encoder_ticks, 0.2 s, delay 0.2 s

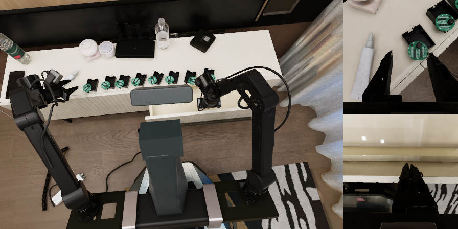R joints 24 108 -64 14 -15 21, 350 -210 181, 17 -1 -98, 0 -100 1, 0. L joints 27 115 -72 -20 -57 42, 485 418 242, 63 -51 -59, -67 -74 -6, 49. Camera 33 -22 1073, 30 -1 -95, -9 -100 -1
2319,3272,1325,2210,1874,2291,0,2360,3352,1232,1821,1402,2526,49

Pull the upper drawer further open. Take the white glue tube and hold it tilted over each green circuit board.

2323,3274,1322,2212,1873,2290,0,2405,3472,1029,1930,1338,2577,48
